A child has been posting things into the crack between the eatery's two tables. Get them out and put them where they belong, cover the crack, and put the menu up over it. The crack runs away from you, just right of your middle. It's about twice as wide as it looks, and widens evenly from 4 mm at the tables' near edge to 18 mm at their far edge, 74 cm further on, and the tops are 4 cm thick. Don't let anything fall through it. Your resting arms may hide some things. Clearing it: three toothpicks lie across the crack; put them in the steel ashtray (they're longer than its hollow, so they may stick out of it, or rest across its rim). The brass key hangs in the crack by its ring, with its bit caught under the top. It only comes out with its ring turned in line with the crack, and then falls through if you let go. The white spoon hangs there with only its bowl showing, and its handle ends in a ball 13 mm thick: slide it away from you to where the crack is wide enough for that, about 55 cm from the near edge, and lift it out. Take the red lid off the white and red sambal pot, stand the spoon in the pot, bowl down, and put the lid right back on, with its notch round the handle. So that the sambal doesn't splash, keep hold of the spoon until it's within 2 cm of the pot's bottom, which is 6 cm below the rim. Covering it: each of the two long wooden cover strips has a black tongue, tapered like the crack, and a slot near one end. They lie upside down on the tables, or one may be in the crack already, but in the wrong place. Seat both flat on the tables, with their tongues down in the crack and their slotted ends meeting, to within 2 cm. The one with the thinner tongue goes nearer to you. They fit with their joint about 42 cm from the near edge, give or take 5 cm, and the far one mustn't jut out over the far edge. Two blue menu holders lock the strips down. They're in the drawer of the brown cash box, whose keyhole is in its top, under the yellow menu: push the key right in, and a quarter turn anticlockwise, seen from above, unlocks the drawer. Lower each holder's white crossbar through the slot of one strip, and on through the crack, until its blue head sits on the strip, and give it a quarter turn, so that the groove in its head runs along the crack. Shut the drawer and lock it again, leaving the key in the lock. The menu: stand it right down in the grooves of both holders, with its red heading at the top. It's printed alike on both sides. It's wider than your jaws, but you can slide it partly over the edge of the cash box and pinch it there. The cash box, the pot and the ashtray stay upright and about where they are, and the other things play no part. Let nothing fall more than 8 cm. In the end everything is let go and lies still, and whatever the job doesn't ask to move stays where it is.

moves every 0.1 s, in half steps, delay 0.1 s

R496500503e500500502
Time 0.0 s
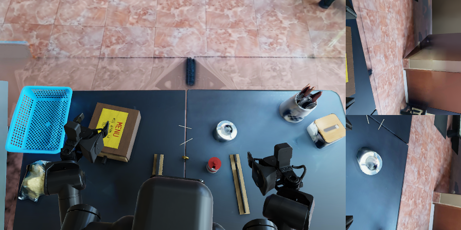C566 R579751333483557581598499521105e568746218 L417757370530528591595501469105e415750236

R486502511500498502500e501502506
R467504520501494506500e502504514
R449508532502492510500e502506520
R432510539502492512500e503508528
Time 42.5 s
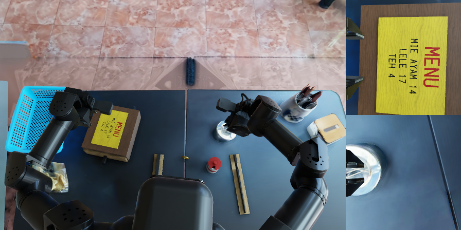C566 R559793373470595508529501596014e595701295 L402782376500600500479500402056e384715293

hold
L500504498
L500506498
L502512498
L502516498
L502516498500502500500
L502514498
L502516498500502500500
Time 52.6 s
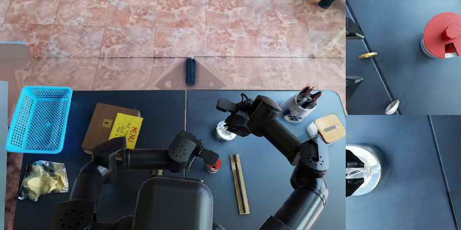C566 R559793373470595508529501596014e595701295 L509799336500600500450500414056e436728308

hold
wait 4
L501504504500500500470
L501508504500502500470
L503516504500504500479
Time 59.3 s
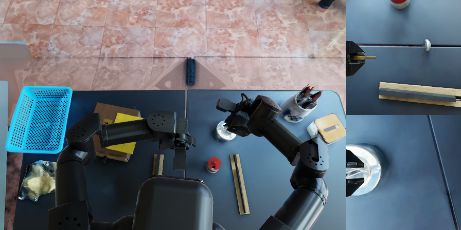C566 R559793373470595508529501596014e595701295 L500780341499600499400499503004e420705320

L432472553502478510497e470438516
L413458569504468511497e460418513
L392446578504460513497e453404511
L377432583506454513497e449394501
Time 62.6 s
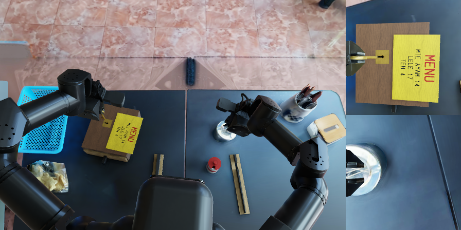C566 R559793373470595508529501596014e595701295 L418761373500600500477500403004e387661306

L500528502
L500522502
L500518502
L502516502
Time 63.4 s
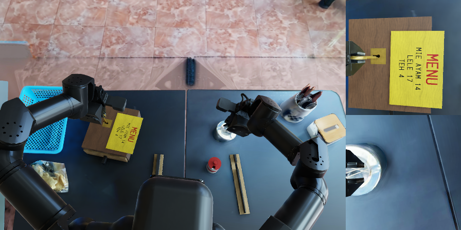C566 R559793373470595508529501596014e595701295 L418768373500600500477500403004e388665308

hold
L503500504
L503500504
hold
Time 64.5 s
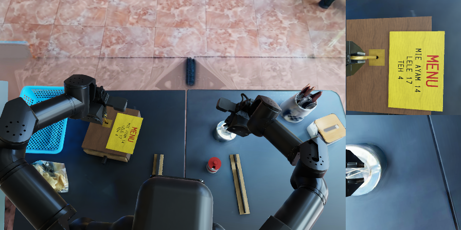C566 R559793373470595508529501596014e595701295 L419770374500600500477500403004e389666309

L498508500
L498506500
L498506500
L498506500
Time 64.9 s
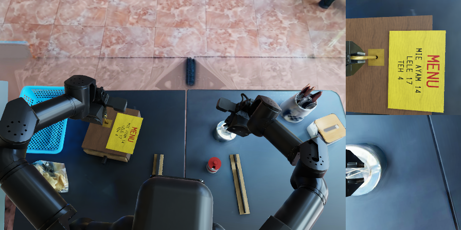C566 R559793373470595508529501596014e595701295 L418771374500600500477500403004e389666310

L498506500
L500508500
L502510500
L502514500
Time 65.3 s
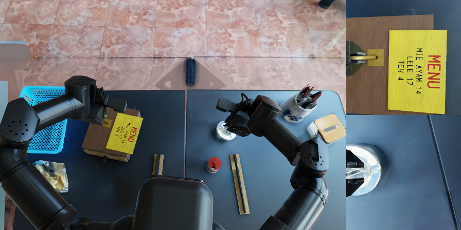C566 R559793373470595508529501596014e595701295 L418773374500600500477500403004e390667310

L500514500
L500512500
L500510500
L500510500
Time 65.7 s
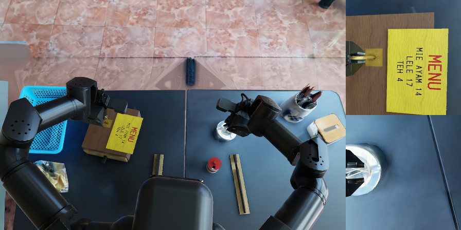C566 R559793373470595508529501596014e595701295 L418775374500600500477500403004e390668311

L500510500
L500510500
L500508500
L500508500
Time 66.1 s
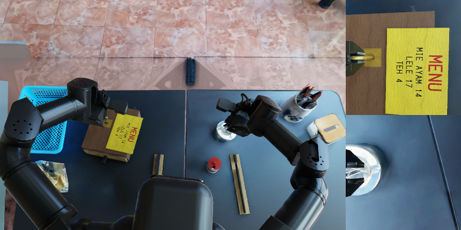C566 R559793373470595508529501596014e595701295 L418776374500600500477500403004e390669311

L500500500
hold
L500498500
L500498498
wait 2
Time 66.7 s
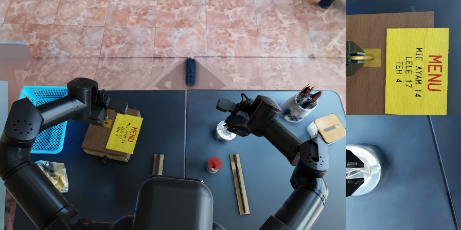C566 R559793373470595508529501596014e595701295 L419776374500600500477500403004e391669311

L498498498500472500497
L498498498500446500497
L502498500500438500497
L502500500500438500497
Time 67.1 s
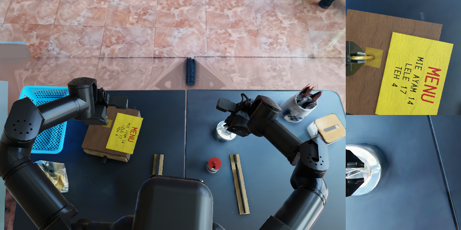C566 R559793373470595508529501596014e595701295 L418776374500600500513500401004e392670312

L500502500500438500497
L500500500500438500497
L500500500498436500497
L500500502498436500497
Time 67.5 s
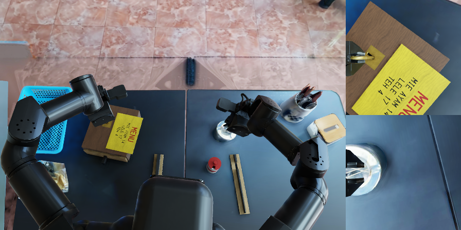C566 R559793373470595508529501596014e595701295 L418776374500600500550500414004e394674314

L500500502500436500497
L500500500500436500497
L500500500500436500497
L500500500500434498497
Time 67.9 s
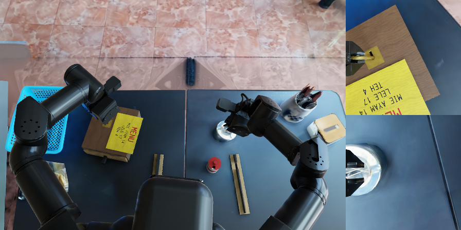C566 R559793373470595508529501596014e595701295 L418776374499600501584501445004e396679316

L498502502500434498497
L498502500500434498497
L498502500500462498497
L498502500498490498497e500494500
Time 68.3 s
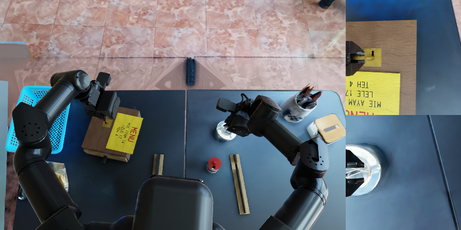C566 R559793373470595508529501596014e595701295 L418776374499600500598501482004e396683315

Le505490503
hold
hold
hold
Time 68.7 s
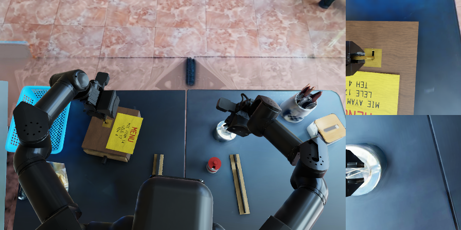C566 R559793373470595508529501596014e596701295 L418776374499600500598501481004e397683316

R488492488500498502518 L500500500500498498522
R473484476500494502518 L500500500500498498522
R457474463500490502513 L500500500500500500518
R447470457501488504500 L500500498500500500506
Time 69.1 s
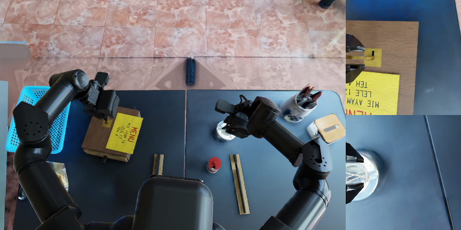C566 R554791369469595508526501597030e598700294 L418776374500600500598500482024e397683316

R447470455501488504500
R451470454501490504500 L500492498
R449470452501488504500 L498486500
R449470454501488504500 L498482500
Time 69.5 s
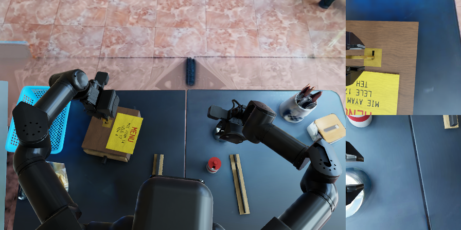C566 R544785359466594505518501598031e602697291 L419775374500600500598500482025e396682315

R447470455501488504500 L498468498
R447472453501488504500 L498454498
R451474456501488504500 L500452498
R453486452501488504500 L500474498e495472497
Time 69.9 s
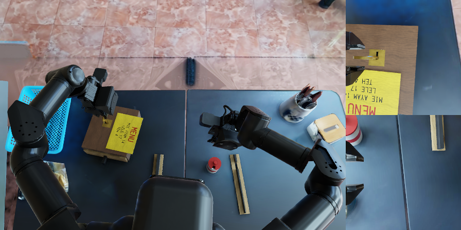C566 R534780350463593503510501599031e604696289 L419767374500600500598500482025e395679315

R454496445501488504500 L500492498e500478500
R460502448500490502500 L497500496
R468518445498490502500
R471530440499488504500
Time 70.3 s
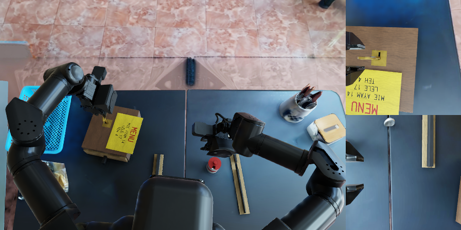C566 R527780341461592501503500600031e604697288 L418766374500600500598500482025e395676315

R472536438499488504500
R472538436498490502500
R470538436498490502500
R470538434498488502500
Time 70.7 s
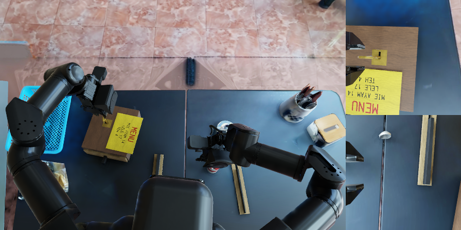C566 R522787330459591499496500600031e605700286 L418766374500600500598500482025e395676315

R470540434499488504500
R471538438499488504500
R474532446496490503500 Le502488500
R478524457498492502500 Le502486502
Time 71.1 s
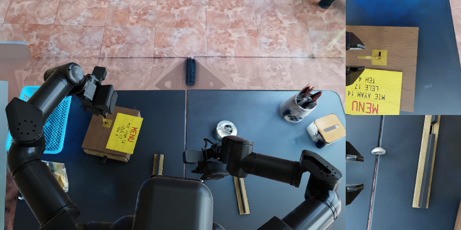C566 R517794320458591495489500599031e604703285 L418766374500600500598500483025e395676315

R481520465498494502500
R486518468
R487514476498496502500
R488510480
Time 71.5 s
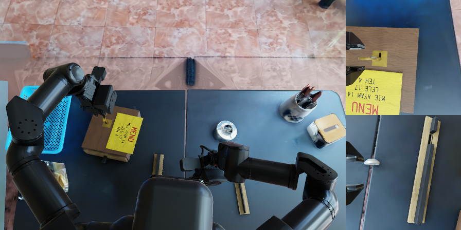C566 R514797314457590494486500599031e603706285 L418766374500600500598500482025e396675315

R491508483500496502500
R491508485
R493508485
R491506485500496500500
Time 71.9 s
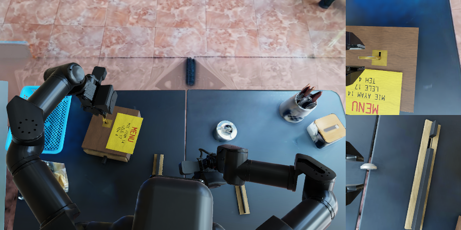C566 R513798312456590494485500599031e603706284 L418766374500600500598500482025e396675315

R492506487e495498507
R494506489
R497502494
R497500496 Le502490500
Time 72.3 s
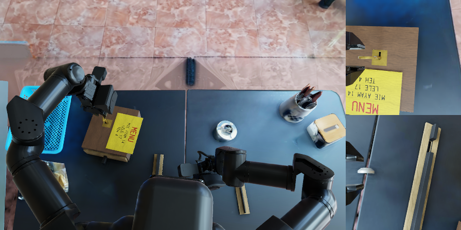C566 R512799311457590493484500599031e603706285 L418766374500600500598500482025e396674315

R496500499 Le502490500
hold
hold
hold
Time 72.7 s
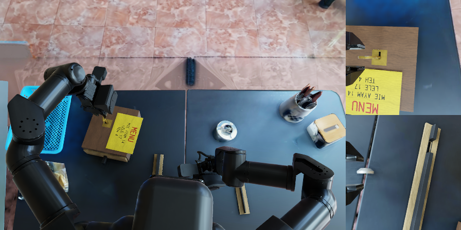C566 R512799310457590493483500599031e602707285 L418766374500600500598500482025e396673315

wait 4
R495510495
R490520492498502500500
R486528490
R486528492
R489526494500502500500
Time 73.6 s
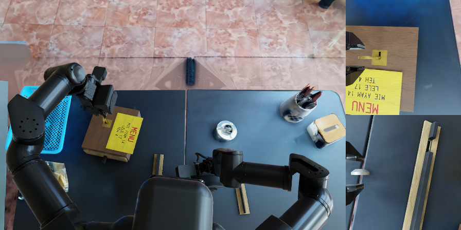C566 R509803309456590493484500599031e600709286 L418766374500600500598500482025e396673315

R493522493
R493518495
R493514497
R496512499
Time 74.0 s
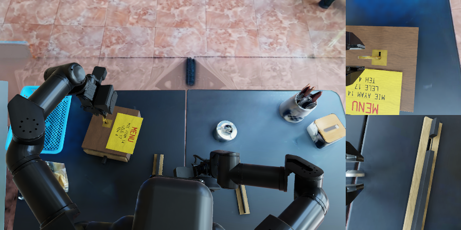C566 R508807309456590493485500599031e598712286 L418766374500600500598500482025e396673315

R495510497
R495510497
R496512499
R498508498
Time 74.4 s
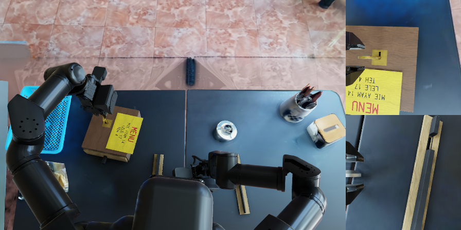C566 R507809309456590493485500599031e597713287 L418766374500600500598500482025e396673315

R500504498
hold
hold
hold
R500502500500500500469
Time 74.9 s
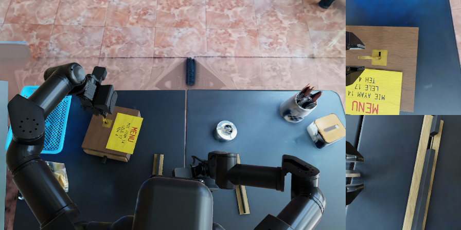C566 R507809308456590493485500599026e597713287 L418766374500600500598500482025e396673315

R500500500500500500469
R500500500500500500479
R500500500500500500492
R500500500500500500492
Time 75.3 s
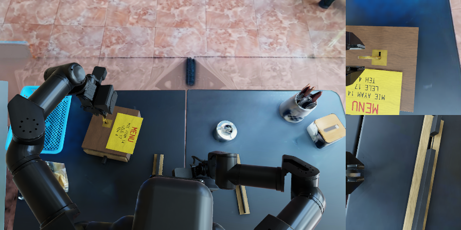C566 R507809308456590493485500599009e597713287 L418766374500600500598500482025e396673315

R500500500500500500492
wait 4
R499496506
R501494514500502500492
R502494544500508500492
R503496571500514500492
R501496559502510502492
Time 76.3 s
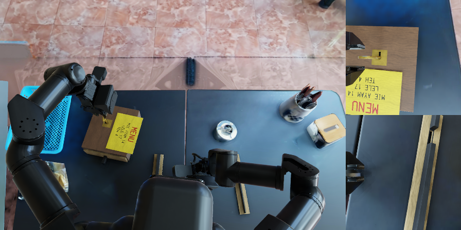C566 R507809315456590495490501599009e596713288 L418766374500600500598500482025e396673315

R500496557502510502492
R502498565500512500492
R502496555502510500492
R500496557502510500492
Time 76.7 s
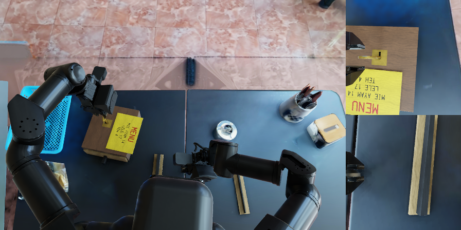C566 R508809326456590498497500600009e593714290 L418766374500600500598500482025e396673315

R500498567500512500492
R500496557502510500492
R502494557502510502492
R502498565500512502492
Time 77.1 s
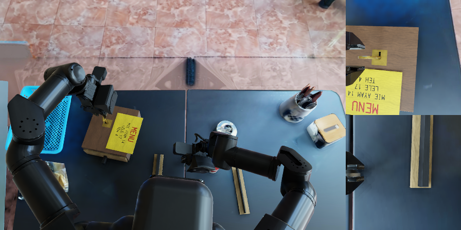C566 R508809335456590501503501600009e590714293 L418766374500600500598500482025e396673315

R502498555500510500492
R500496557500510500492
R502496567500514500492
R504494556502510500492
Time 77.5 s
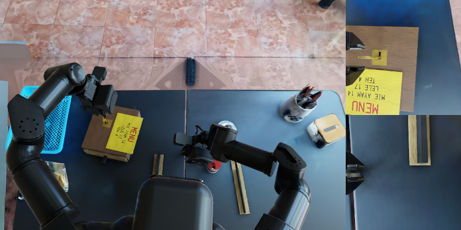C566 R508809347456590504512501599009e585715295 L418766374500600500598500482025e396673315

R502496557502510500492
R502498567500512500492
R500494555502510502492
R502494557502510502492
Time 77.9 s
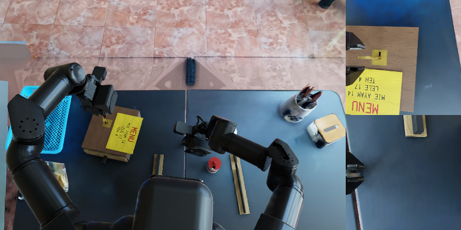C566 R509809357457590508518500598009e580715299 L418766374500600500598500482025e396673315

R502498567500512500492
R502496555500510500492
R502494557502512500492
R504496566500514500492
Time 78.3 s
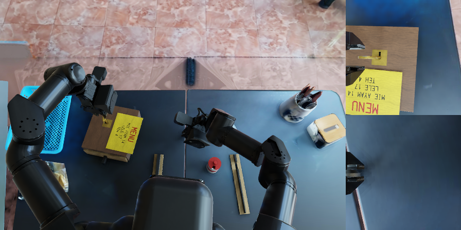C566 R509809369458590511526501596009e572715302 L418766374500600500598500482025e396673315

R500494555502510502492
R502494557502510500492
R504494566500512500492
R501470563502512500492
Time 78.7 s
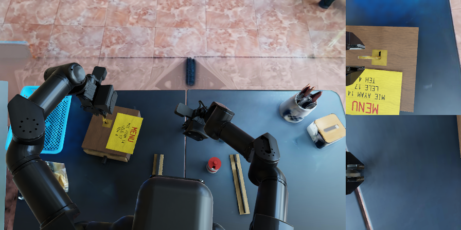C566 R509809379458590513532501595009e566715305 L418766374500600500598500482025e396673315

R504454546502510500492
R503436526
R498428513
R499434506
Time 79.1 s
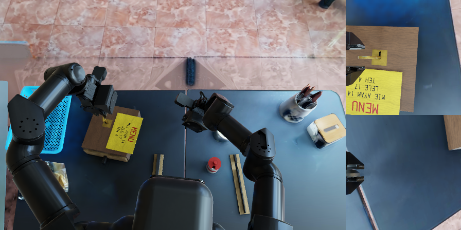C566 R510799384459590515536501593009e564711307 L418766374500600500598500482025e396673315

R499444506
R499450504e522468508
R499450504e520466509
R501442504
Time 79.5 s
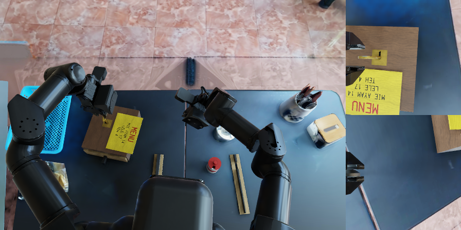C566 R510790384459590516536501593009e569705308 L418766374500600500598500482025e396673315

R501436504
R501436506
R499436506
R499460504
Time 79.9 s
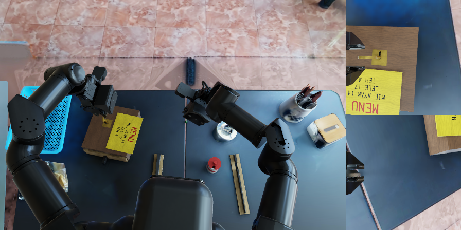C566 R510779384459590515536500593009e572700309 L418766374500600500598500482025e396673315

R499482504
R502496502
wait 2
R514490485505496505492 L512494498506506497506
R525484471512492508492 L526488495509514492506
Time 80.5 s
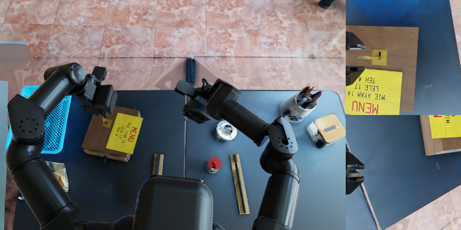C566 R510776384457589517535499594009e577699307 L419766374500600501598500481027e395673314

R541480456516490511492 L541480491510520490505
R541476446519486513492 L549476491512524488500
R541476446517486513492 L549478491512522488500
R538480442519486513492 L549478491512522488500
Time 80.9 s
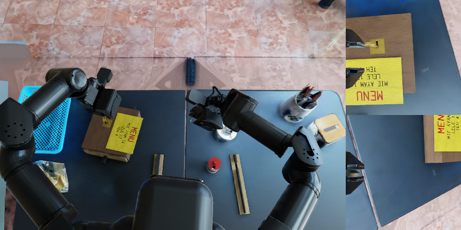C566 R518772375449583523527490596009e593699297 L427762372508599508594495467031e390672311

R538482440521486515492 L551480489512526486500
R534488443517488513492 L545482490512522488500
R527504438517488513492 L545490490512522488500
R520512429519486515492 L551496489512524488500
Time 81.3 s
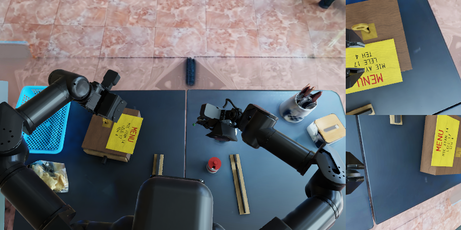C566 R524768365438573530520478595009e607698284 L435759370518597514587491451032e386672307

R518520432514488512492 L545502488510522488500
R514526432514490512492 L544510486510522488500
R508526431517488513492 L543516488512522488500
R509534427514488512492 L546520486510522490500
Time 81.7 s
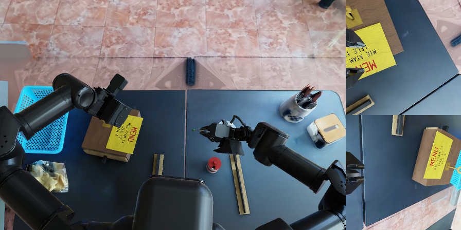C566 R527771352429563533514466593009e613700273 L444761369529594519577489437032e383674305

R507534428514488512492 L550524483512524488500
R509534427517486513492 L560526481513530483500
R511528451508492509492 L540520485508520490500
R509518480 L542522484508520490500
